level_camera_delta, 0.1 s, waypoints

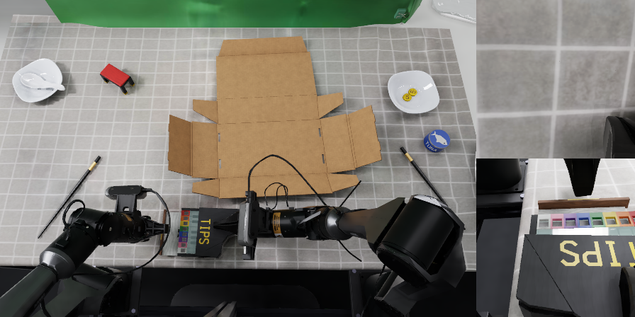R -52 792 127, -91 41 4, 5 2 100, 0. L -219 831 124, 19 98 11, 98 -19 -3, 0. Camera 856, -2 94 34, 100 2 0

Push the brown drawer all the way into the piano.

R503510501500500496500 L498503497499502502500
